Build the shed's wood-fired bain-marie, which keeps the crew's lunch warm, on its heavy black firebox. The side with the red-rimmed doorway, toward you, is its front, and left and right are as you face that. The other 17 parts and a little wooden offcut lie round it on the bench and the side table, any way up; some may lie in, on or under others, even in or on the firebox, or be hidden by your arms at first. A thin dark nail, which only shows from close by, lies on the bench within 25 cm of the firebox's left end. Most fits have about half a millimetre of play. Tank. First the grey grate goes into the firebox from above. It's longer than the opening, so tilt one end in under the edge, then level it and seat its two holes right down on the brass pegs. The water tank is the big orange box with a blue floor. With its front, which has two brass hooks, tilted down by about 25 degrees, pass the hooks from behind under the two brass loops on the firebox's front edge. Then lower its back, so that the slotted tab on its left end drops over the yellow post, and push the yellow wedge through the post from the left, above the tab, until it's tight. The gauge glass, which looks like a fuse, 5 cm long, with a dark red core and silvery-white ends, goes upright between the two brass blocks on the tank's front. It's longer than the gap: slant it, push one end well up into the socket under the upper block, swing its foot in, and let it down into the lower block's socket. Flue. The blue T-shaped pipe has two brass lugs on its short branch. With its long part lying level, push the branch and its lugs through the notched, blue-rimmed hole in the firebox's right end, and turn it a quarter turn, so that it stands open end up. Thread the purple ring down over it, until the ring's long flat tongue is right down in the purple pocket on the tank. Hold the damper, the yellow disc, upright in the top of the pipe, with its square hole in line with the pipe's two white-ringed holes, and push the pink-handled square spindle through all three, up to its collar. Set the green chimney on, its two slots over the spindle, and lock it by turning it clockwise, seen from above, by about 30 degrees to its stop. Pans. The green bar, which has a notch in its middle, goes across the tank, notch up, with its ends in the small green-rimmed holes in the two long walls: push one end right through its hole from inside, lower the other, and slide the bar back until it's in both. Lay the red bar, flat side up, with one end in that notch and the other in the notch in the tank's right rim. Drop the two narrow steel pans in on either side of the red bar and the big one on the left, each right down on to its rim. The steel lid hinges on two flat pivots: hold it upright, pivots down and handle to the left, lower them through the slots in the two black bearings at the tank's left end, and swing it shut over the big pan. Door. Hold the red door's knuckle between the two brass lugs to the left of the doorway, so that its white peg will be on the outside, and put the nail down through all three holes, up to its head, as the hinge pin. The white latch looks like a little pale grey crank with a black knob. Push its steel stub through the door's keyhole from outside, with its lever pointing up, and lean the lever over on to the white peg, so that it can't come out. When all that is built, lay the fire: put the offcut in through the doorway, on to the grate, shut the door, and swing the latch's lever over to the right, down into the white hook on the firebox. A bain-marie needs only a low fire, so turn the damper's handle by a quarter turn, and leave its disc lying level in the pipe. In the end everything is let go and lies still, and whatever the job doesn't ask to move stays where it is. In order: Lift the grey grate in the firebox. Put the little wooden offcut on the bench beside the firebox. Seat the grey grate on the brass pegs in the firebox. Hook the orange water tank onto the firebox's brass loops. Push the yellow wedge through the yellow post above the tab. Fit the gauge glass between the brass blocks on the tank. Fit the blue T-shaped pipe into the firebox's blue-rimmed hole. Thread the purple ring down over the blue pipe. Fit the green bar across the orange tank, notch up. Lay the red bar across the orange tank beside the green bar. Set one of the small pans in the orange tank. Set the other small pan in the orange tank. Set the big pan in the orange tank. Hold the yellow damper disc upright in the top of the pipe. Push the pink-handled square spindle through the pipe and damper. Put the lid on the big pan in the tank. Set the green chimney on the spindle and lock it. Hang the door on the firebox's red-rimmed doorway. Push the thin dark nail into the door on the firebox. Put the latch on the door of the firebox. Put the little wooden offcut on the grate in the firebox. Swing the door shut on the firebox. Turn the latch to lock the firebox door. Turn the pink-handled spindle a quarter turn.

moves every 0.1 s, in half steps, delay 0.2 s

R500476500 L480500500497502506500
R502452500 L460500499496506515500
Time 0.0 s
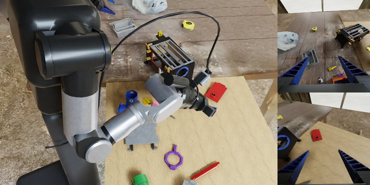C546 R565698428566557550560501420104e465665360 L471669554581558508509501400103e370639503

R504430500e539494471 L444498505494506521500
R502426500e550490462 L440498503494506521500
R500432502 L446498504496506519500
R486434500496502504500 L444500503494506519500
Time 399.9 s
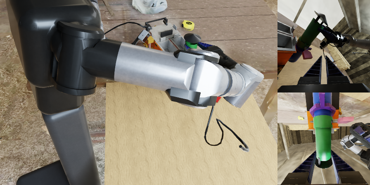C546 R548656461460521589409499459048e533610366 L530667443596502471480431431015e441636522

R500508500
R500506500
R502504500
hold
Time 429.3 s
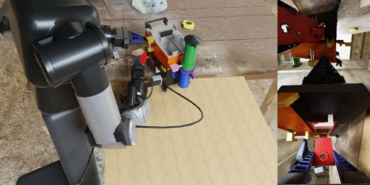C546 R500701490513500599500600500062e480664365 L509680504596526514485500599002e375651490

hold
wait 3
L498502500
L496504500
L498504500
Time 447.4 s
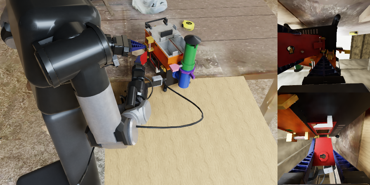C546 R500701490513500599500600500062e481664365 L508691504596525514486500599002e378655483

L500500500
L500500500
hold
hold
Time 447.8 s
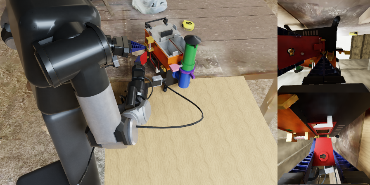C546 R500701490513500599500600500062e481664365 L508692504596524514486500599002e378655482

hold
L500500500500500500514
L498500500500500500507
L496498500
L496498500
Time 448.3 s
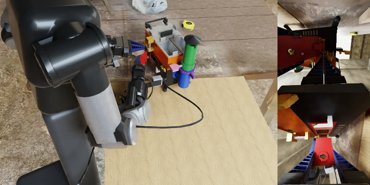C546 R500701490513500599500600500062e481664365 L508692504596524514486500599005e378655482

L490498501
L484496500
L486488500
L492482501
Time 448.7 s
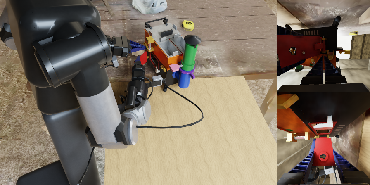C546 R500701490513500599500600500062e481664365 L507692503596524514486501599006e377655482

L498480502500500502494
L498480502498500502494
L500486498
L500494500
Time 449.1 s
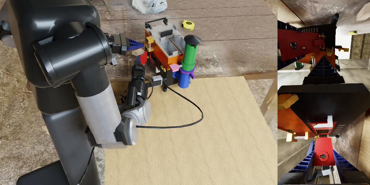C546 R500701490513500599500600500062e481664365 L506689503596525514486500599000e375653483

hold
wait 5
R500500500500500500490 L480500504509500505500
L463502508516500512500
L459508513522502520500
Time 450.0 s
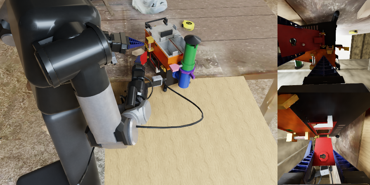C546 R500701490513500599500600500062e481664365 L506687503596525514486501599000e375652484

L466508516527504523500
L468510516527504525500
L469510514527502527500
L469512514529504525514
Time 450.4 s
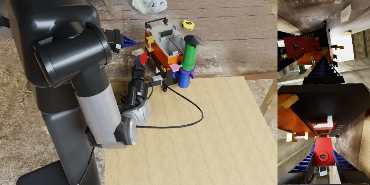C546 R500701490513500599500600500062e481664365 L498689506592535517488484598000e369646490

L469510514529506523510
L468512518529504525522
L470510516529506525515
L472510515529506523523
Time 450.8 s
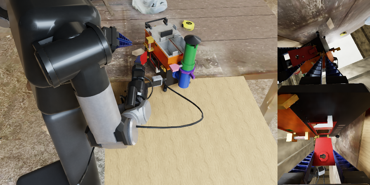C546 R500701490513500599500600500062e481664365 L491692511583549525496459591014e367639499

L472510515529506523516
L472510515529508523509
L472508517529508521500
L470510518529508521500
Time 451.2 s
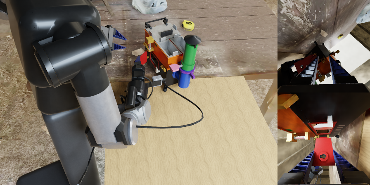C546 R500701490513500599500600500062e481664365 L484694515575557534509441580039e367634505

L470512516529508523500
L472510517531510523500
L472508517531510521500
Re512498499 L470510518530510519500
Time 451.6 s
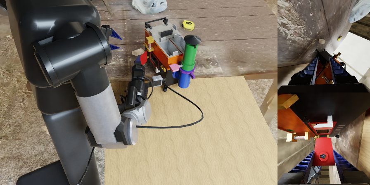C546 R500701490513500599500600500062e481664365 L477697519567561543524428565040e368632508

Re512498499 L470512516528512519500
L466518518529512523500
L466516520531510523500e493500491
L466514520531512521500e490500487
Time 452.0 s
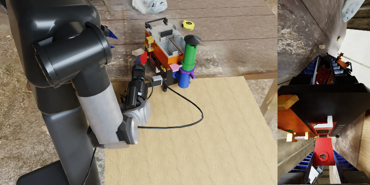C546 R500701490513500599500600500062e482663365 L471698523562559551540420545040e368631509

L464516518528512519500
L464518518528512519500
L464518518531514521500
L464516520531516521500
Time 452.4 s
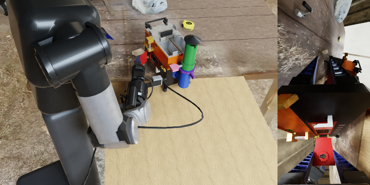C546 R500701490513500599500600500062e482663365 L465700527559556558553419525040e366630508

L462516521530516519500
L462516521530516519500
L462518519528516519500
L464516520528518519500
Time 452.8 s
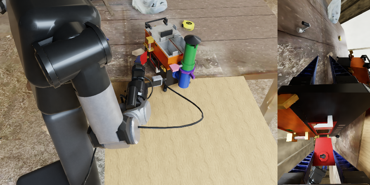C546 R500701490513500599500600500062e482663365 L458703531559549564566425497040e365628508

L462518519528518519500
L462518519530520517500e489494491
L462518519530520517500e489494491
L460518523528518517500
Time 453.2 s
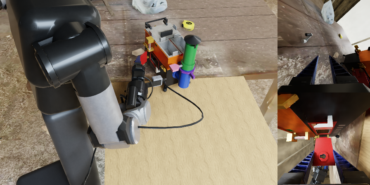C546 R500701490513500599500600500062e482663365 L451705535563542566572436472040e364626508

L464516520526520517500
L462516521526522517500
L462516521528524515500
L460518523528524515500
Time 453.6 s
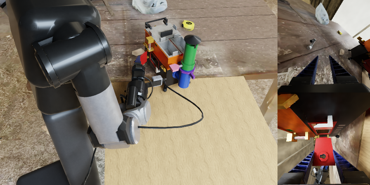C546 R500701490513500599500600500062e482663365 L445708539567536564573450452040e363625508

L462518523526524515500
L464516522526526513500
L462516523526526513500
Re510498499 L476510515515514510500
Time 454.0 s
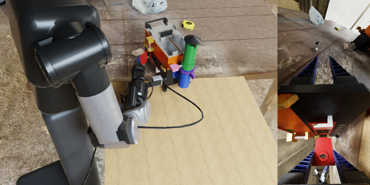C546 R500701490513500599500600500062e482663365 L437711543576531557565471430040e364624510

Re510498499 L481508512513514509500
L481508512515518506500
L476510517515516508500
L487506510509510505500
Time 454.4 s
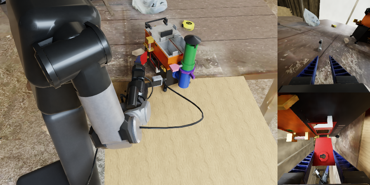C546 R500701490513500599500600500062e483663365 L432713546581529550556484419040e365625511

L491506505506508503500
L491506507508510503500
L489506507509508505500
L491506505507506505500
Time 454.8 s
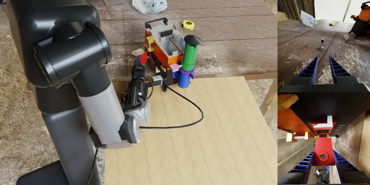C546 R500701490513500599500600500062e483663365 L429714548584528545549492413040e367626512

L492504503506508503500
L493504505506508503500
L493506505506506503500
L494504503504504502500
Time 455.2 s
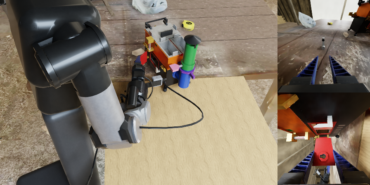C546 R500701490513500599500600500062e483663365 L427714549586529542545497411040e367626512

hold
hold
hold
hold
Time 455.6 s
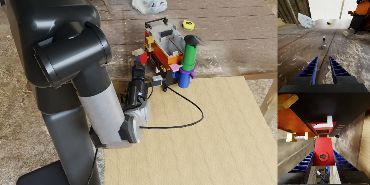C546 R500701490513500599500600500062e483663365 L426715550587529541543500410040e368627512

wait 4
L519506508500498498492
L538512518500496498492
L549512522502496498495
L545510521502496498500
L534508516
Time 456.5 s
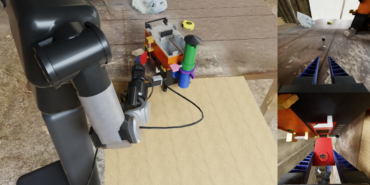C546 R500701490513500599500600500062e483663365 L430717551586528542544499410034e369629512

L526506515
L522504516
L520504514502498498500
L515502510
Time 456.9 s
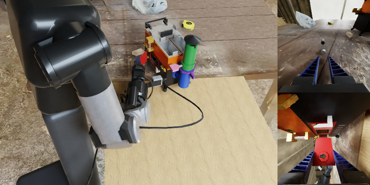C546 R500701490513500599500600500062e483663365 L438719554586527543545499411033e372632513

L511502509
L509502509
L509502507
L511502507
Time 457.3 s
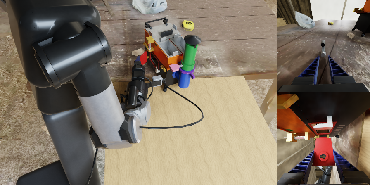C546 R500701490513500599500600500062e483663365 L441720556586526544545499411033e374634513

L507502507
L505500505
L505500505
L504500504
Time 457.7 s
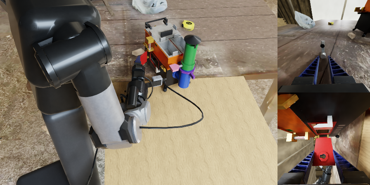C546 R500701490513500599500600500062e483663365 L442720557586526544546499411033e375635513

L502498504
hold
hold
hold
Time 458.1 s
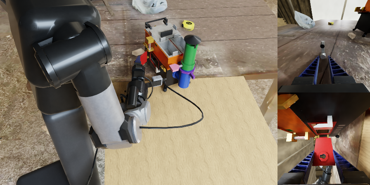C546 R500701490513500599500600500062e483663365 L443720557586526544546499411033e375635513

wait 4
L500500500500500500468
L500500500500500500468
L500500500500500500482
L500500500500500500483
L500500500500500500483
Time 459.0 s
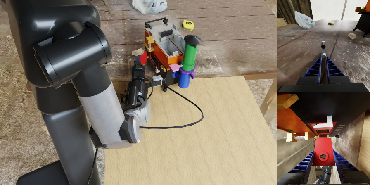C546 R500701490513500599500600500062e483663365 L443720557586526544546499411018e375634513

L500500500500500500483
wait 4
L500478500
L500454500
L516454478500512498490
L533464452497522494490
L533474452497522494490
L534484450499522494490
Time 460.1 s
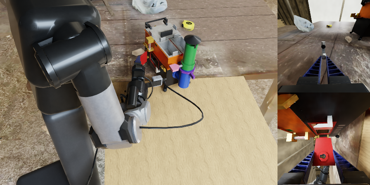C546 R500701490513500599500600500062e483663365 L444713556587526541543500410018e373628516

L540490443499526492490
L535494452497522494490
L533494454499522494490
L540492443499526492490
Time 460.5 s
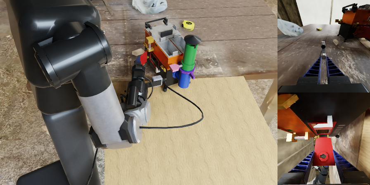C546 R500701490513500599500600500062e483663365 L453709544595521523524497403018e375627518

L537492451499524494490
L537492451499524494490
L538492445499526494490
L535492452499522494490
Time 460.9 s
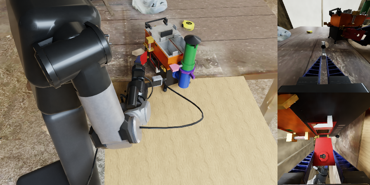C546 R500701490513500599500600500062e483663365 L460707533598517506507496400018e378629520

L534492450499524494490
L540492443499528492490
L537492451499524492490e520518500
L537494451499522494490e520516500
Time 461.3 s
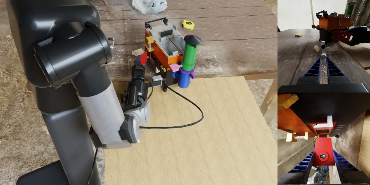C546 R500701490513500599500600500062e483663365 L468705522598513488488496401018e382631522

L540492449499524494490
L537492451499524494490
L534492450499524494490
L538492443499526494490
